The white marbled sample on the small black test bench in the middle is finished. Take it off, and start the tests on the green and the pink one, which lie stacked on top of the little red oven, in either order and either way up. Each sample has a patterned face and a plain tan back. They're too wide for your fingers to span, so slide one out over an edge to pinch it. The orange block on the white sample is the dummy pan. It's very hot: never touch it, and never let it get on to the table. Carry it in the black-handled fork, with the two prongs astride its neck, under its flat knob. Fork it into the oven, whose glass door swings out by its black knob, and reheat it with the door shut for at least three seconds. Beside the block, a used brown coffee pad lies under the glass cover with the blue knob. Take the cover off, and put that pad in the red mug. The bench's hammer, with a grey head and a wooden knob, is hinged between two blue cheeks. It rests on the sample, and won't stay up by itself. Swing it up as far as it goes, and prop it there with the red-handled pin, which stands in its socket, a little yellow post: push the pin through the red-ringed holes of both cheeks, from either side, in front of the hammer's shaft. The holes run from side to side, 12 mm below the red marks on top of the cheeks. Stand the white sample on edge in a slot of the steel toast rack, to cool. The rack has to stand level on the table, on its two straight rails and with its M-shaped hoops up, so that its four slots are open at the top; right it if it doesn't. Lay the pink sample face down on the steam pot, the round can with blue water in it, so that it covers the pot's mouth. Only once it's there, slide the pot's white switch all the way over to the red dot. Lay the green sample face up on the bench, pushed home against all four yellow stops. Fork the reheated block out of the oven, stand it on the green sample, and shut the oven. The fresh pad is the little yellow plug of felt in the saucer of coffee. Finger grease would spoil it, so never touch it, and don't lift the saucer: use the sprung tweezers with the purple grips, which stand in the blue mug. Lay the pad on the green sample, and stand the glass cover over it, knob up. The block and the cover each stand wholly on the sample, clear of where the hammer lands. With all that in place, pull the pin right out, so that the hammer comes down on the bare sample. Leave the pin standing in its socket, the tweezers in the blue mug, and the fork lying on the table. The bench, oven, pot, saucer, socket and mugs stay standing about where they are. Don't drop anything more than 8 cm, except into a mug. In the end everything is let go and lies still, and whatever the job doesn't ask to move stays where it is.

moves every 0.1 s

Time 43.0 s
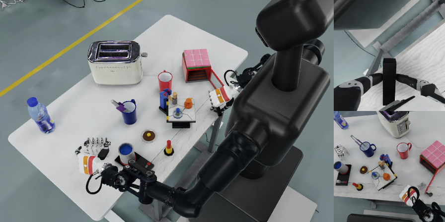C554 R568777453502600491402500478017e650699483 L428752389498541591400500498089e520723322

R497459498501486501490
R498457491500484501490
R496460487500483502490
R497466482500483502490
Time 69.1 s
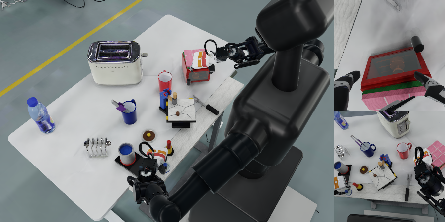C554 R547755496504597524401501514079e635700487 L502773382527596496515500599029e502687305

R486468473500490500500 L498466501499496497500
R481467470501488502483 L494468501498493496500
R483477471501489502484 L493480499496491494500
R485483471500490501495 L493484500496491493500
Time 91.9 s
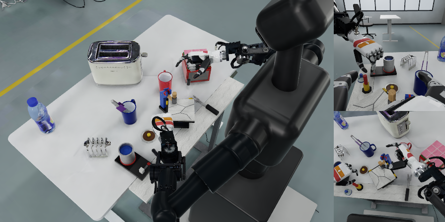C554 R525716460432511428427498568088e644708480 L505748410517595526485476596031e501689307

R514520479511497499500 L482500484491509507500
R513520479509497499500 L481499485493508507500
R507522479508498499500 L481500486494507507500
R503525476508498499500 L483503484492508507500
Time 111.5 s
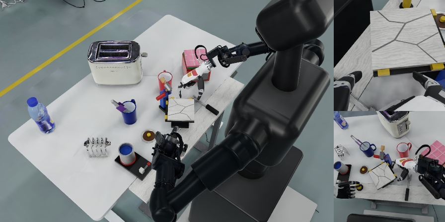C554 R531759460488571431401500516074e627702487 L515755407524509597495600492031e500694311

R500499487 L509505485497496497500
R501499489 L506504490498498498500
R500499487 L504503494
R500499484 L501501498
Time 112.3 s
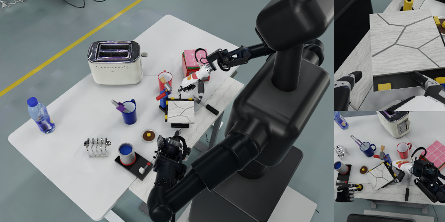C554 R530760454488571431401500517074e627704486 L517756404522511597498599490031e499690311

R501498487
R501498487
R500499486 Le496493503
R500499488 Le495491504
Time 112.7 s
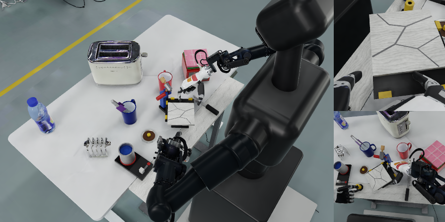C554 R530759452488571431401500517074e626705486 L518757404523511597499599489031e498689311

R501499491 L496496503
R501499493 L498498502
R501499493
R501499494
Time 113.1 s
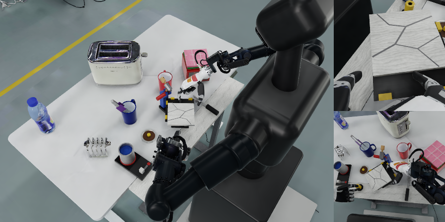C554 R530759451488571431401500516074e626705486 L517756404522511597498599489031e498688312

R501499494
R501499495
R501499495
R501499496
R501499496
R501499496
R501499496
R501499496
R501499496
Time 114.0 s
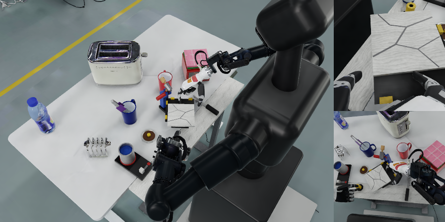C554 R530759451489571430401500516074e626705486 L517756404522511597498599489031e497688312

R500500498
hold
hold
R500499498
R500499498
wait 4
R501487502 L499505513
R501475505 L498511527
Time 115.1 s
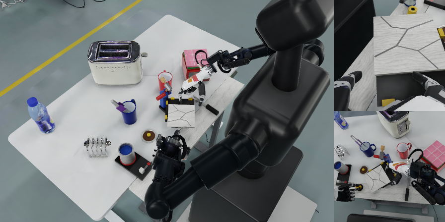C554 R531756450490570429401500515074e627704486 L516758407522512597498599489031e497689314

R499479508 L500508525
R508486516501503501500 L504503519
R518487524501505500500 L504502517e493502519
R522488528502505499500 L504502518e492500521
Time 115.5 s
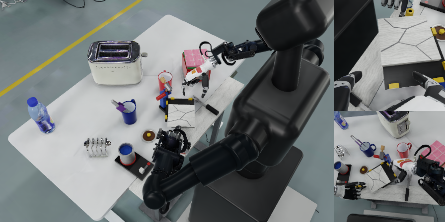C554 R535749457486571430402500519074e633699488 L518761414522512597499599488031e495693321

R514493518502503499500 L499497516
R514493518501503500500 L500497507
R519491523501504500500
R522490529502505499500 Le495491506
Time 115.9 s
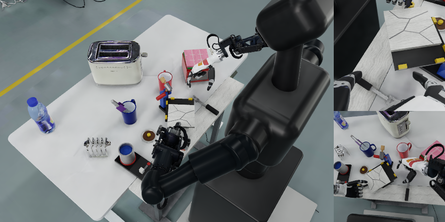C554 R542746465484572432403500523074e641693490 L518761416522511597499599489031e494693324

R515493519502504499500 Le494489507
R515493519502504500500 L495495505
R520491523501504500500 L497497503
R523490529502505499500
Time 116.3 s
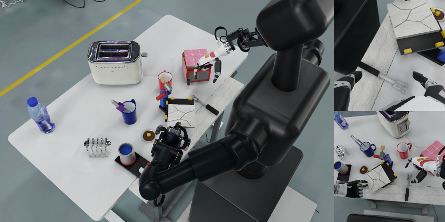C554 R549742474480573435404500529074e648686489 L518760417523511597498599489031e492690326

R515494519502504499500 Le496491506
R515493519501503500500 Le495489507
R519490523501504500500 L495496504
R522491529502506499500 L497498502
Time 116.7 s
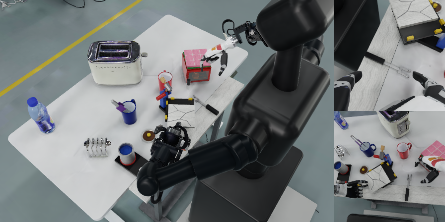C554 R557738482477574437406500533074e654679488 L518760417523511597498599489031e491688328

R515494520502504499500
R513495517502503499500 Le497492506
R512494515 Le496490507
R511495516501503500500 L496496504
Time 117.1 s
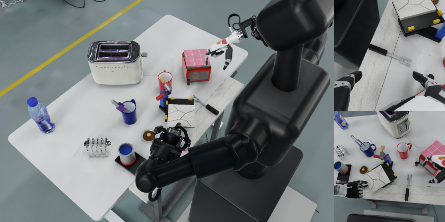C554 R562736489476575439407500537074e658674487 L518760417523511597498599489032e490686329

R509496512501503500500 L498498503
R508497510
R506498509
R505498508501502500500 Le497492506
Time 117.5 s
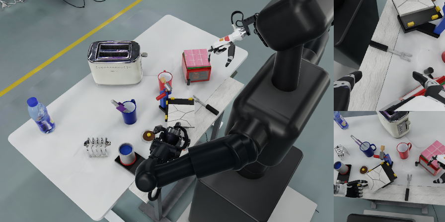C554 R565734492474575440408499539074e659671486 L518761416522511597499599489032e490685330

R505498506 Le496491508
R505498506 L498495504
R504498506 L499497502
R504498507501502499500
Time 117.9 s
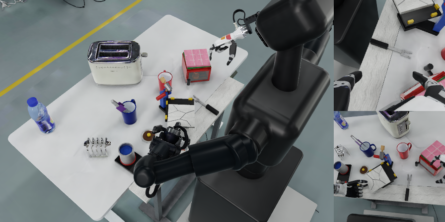C554 R566734494473576440408499540074e660670486 L517760417522511597498599489032e489683331

R503499504
R501500502 Le499496504
Le499496504
L500498503
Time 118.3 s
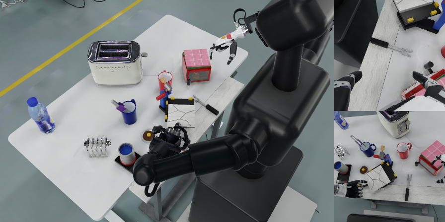C554 R567733494473576441409500540074e660669485 L517760417522511597498599489032e489682332

L501499502
hold
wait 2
L502500503500494500500
L504500506500488500500
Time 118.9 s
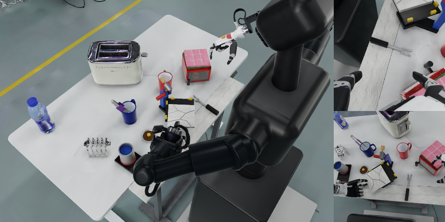C554 R567733495473576441409500541074e660669485 L517760418515510598498599490032e489683333

L508503506500490499500
L508504507500494499500
L505503506499496500500e498500514
L504502505e497494516
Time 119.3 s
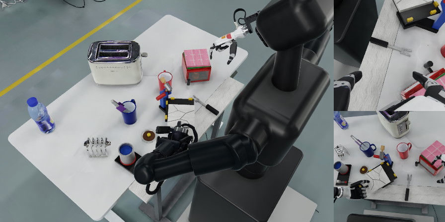C554 R567733495473576441409500541074e660669485 L519761420506512599500599488032e490687335

L501496510
L500498509
L500501507
L500501506e498494512
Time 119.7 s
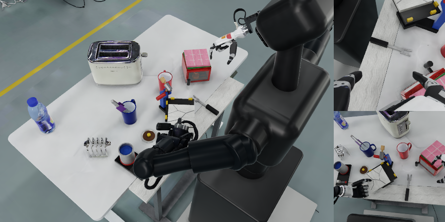C554 R567733495473576441409500541074e660669485 L519761423506511599500599489032e489686339

L500501503500501500465e498493510
L499497505501501501465
L499499502500500500492
L500501500500500500495
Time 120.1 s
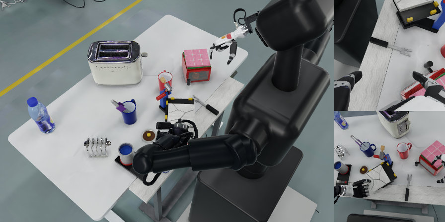C554 R567733495473576441409500541074e660669485 L519761424507511599500599489009e489684341

L499500500500500500495
L499500500500500500494
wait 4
L499488500
L499476499
L490474490501500507494
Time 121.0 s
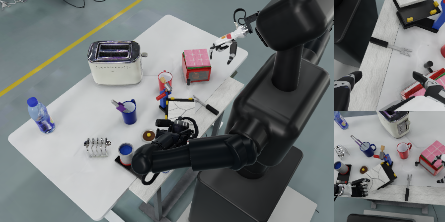C554 R567733495473576441409500541074e660669485 L519755423507511599499599489009e488681339

L480479480501499513494
L480484478500499512494e499474484
L478487478500499512494e500475486
L474484481502499515494
